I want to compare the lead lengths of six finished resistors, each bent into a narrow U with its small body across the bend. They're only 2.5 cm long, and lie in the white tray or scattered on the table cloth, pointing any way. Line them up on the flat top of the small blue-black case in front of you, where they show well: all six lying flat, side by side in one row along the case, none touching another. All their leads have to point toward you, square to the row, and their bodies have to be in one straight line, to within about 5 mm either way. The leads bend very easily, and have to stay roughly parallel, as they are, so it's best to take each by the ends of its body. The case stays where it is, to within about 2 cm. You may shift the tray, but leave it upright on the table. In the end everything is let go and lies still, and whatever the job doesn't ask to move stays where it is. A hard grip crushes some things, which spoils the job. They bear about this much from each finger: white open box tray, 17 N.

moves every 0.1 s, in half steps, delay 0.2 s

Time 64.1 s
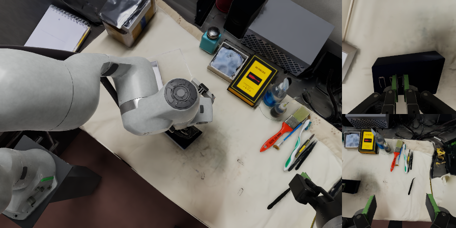C578 R576654246525588540586500448087e486610126 L506737292500600500574500432013e423592272

hold
hold
L498492497
L498482497
L499464498
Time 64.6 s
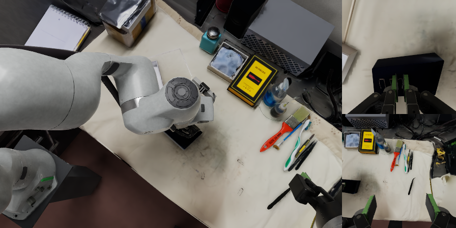C578 R576654246525588540586500448087e486610126 L506737292500600500574500432013e423592272

L496448498
L497442487498510501510
L498438474498520501510
L506452445498546501510
L514464423496566501500
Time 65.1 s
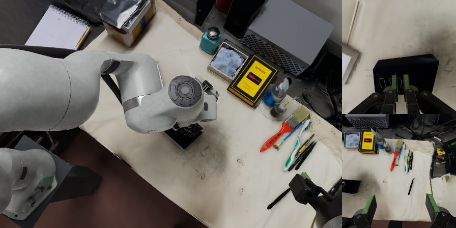C578 R576654246525588540586500448087e486610126 L508732293500600502572501431022e422592270

L525476401497592502500
L532482387497610502500
L540486381497630502500
L546490379498642504500
L548496382498650504500
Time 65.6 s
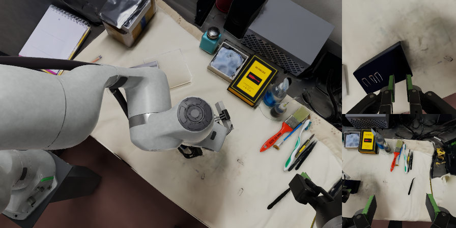C578 R576654246525588540586500448087e486610126 L515728276502600501524501403023e422591267

L551500385498656504500
L546504399498656504500
L542504410499654506500
L531510436499646506500
L523514455498638504500
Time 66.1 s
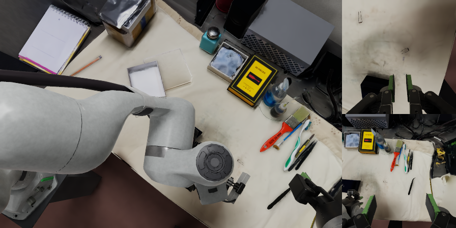C578 R576654246525588540586500448087e486610126 L523728256502600501440502420023e426593266

L512528476498622504500
L504540492496608505500
L500548497495582504500
L502552496494562502500
L504542492494538499500
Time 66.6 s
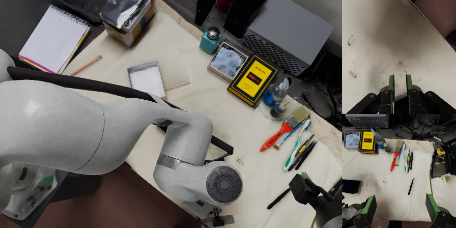C578 R576654246525588540586500448087e486610126 L526734250500600502400500493023e433598270

L504532492494522499500
L505516494494514499500
L505504496497510500500
L506496501497508500500
L506494501499508498500
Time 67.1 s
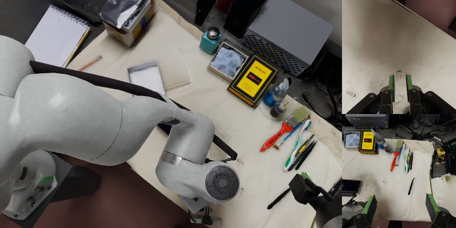C578 R576654246525588540586500448087e486610126 L526741249499600501400499506023e438602273

L503494500497506500500
L500494500497506500500
L500496500
L499496498
L499496496
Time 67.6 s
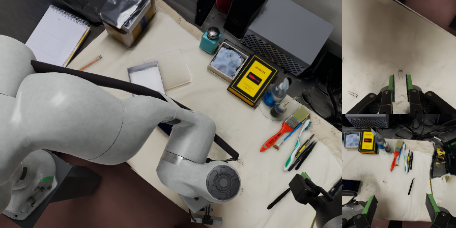C578 R576654246525588540586500448087e486610126 L526741250500600501400499508023e438602274

L498496494
L498498494
L496500495
L496500495
L496500498
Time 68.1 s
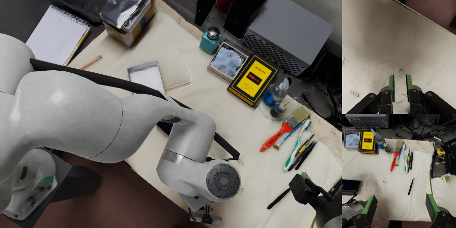C578 R576654246525588540586500448087e486610126 L527740249500600500400500509023e438602274

L496500498
L496500498
hold
hold
hold
hold
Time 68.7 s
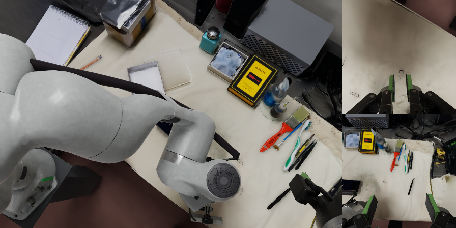C578 R576654246525588540586500448087e486610126 L527740249500600500400500509023e438602274

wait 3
L498512501
L498524501
L498534501
L502540503
L506540505
L509536508
L510526507505502496500
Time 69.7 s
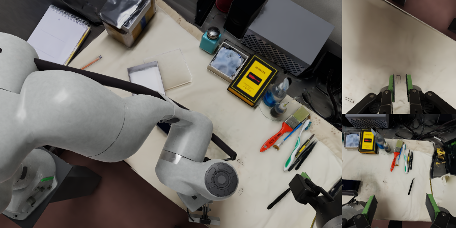C578 R576654246525588540586500448087e486610126 L525744248498600497400499508023e439603275

L513518507508502497500
L513512507508502497500
L513510507508502497500
L513512507508500497500
L514512509508500497500
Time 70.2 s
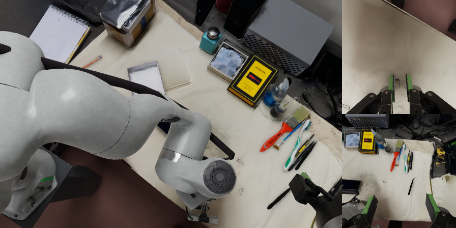C578 R576654246525588540586500448087e486610126 L524746248498600497400498509023e440604276

L513512507506498498500
L514512505505498496500
L514512505505498496500
L512514503505498496500
L511514504506496498500
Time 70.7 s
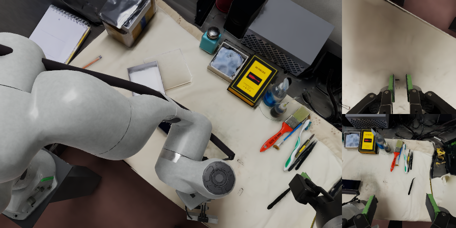C578 R576654246525588540586500448087e486610126 L525747249499600498401499510023e441605276

L511516504504496499500
L511512504
L512510503
L512508503
L512508503
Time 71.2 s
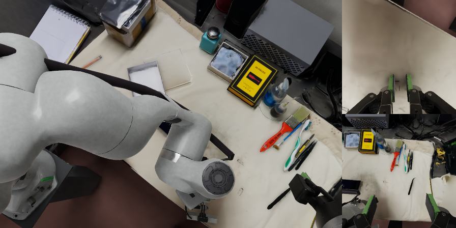C578 R576654246525588540586500448087e486610126 L524748249499600498401499510023e441605276

L512508503
L512508503
L508506501
L504506502
L501506502
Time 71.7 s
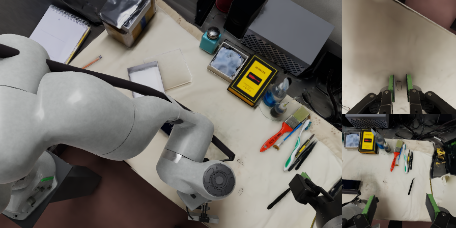C578 R576654246525588540586500448087e486610126 L526749249500600500400500509023e442606276

L501504502
L501504502
L501504502500500500482
L501504502500500500482
L500504503500500500483
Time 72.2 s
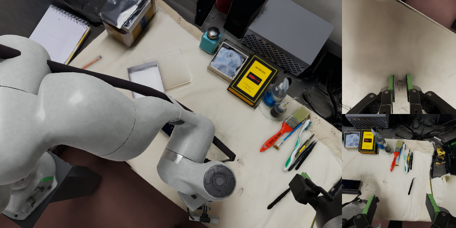C578 R576654246525588540586500448087e486610126 L526749249500600500400500509022e442606275

L497506500
L497506500
L497506500
L497506500
L497506500
L497506500
L497506500
L497486500
L497466500
L496428501
L493392500
L481378512500492503491
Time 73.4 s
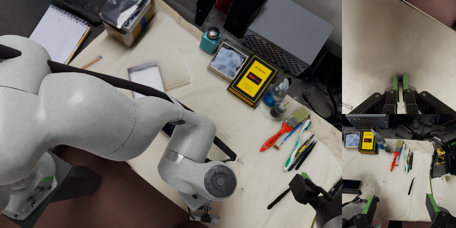C578 R576654246525588540586500448087e486610126 L528747249501600500400501509009e441605275

L469376526501484504491
L455408550502460503491
L441442568501442504491
L427468586501412504491
L420482599499392506491
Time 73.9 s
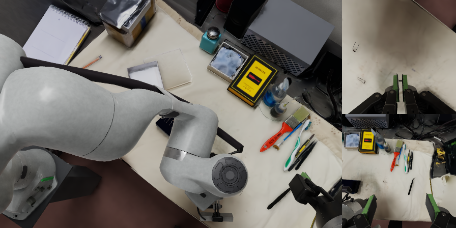C578 R576654246525588540586500448087e486610126 L530732254502600500400502491009e434599274

L418484610500374503491
L421482614500362500491
L424480608500352500491
L428478603500346500491
L434478585500346497491
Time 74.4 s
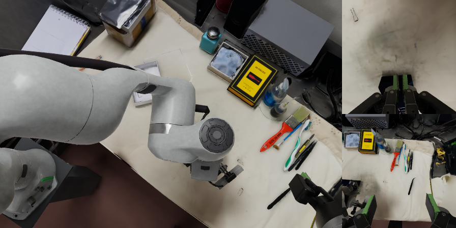C578 R576654246525588540586500448087e486610126 L521732273499600500430499429009e428595274

L442480572500348497491
L451482545500356497491
L460484523499364498491
L468488502499382498491
L474490489498396497491
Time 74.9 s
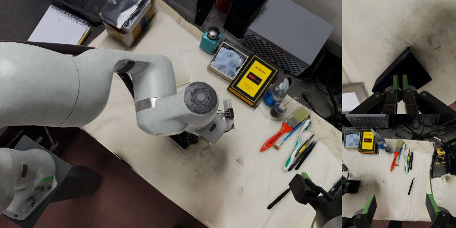C578 R576654246525588540586500448087e486610126 L514733291499600501529501404009e424594274

L478494484498422497491
L479496486498442497491
L480494487498464497491
L481494489498480497491
L481492489496488498491
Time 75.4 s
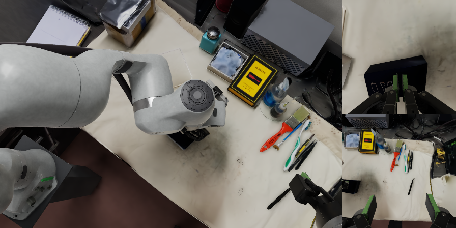C578 R576654246525588540586500448087e486610126 L513735291499600501571502430009e425594273

L483492488496494498491
L483494488496494498491
L485496487
L485498487
L485498487
